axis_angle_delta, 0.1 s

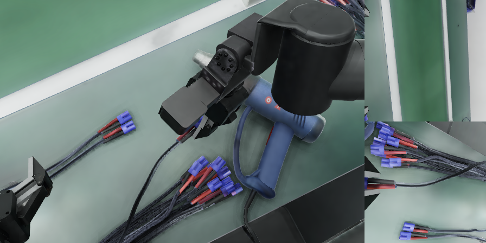R 316 -67 98, -13 39 -91, 95 32 0, 16. L 356 227 222, 81 -11 -58, -13 -99 1, 107. Camera 162 33 845, 22 -11 -97, -44 -90 0

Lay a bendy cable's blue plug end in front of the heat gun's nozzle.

right position: 3.9 -0.5 0.2; rotation: -0.20 -0.10 0.97 5.1; gripper: 0.0
